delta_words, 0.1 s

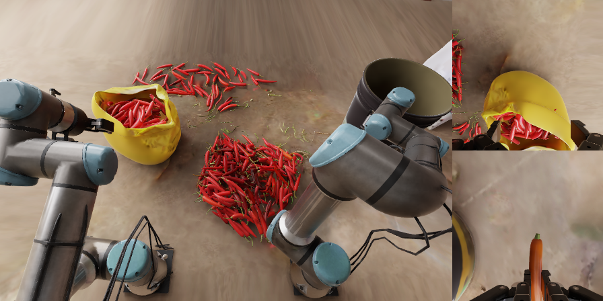R 586 878 613, 0 100 0, -69 0 -72, 15. L -374 609 484, 0 88 48, -100 0 1, 87. Camera 1031, 2 83 56, 100 -3 0

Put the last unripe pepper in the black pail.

R up 45 near 1 tipaway 0 close 1 L open 1
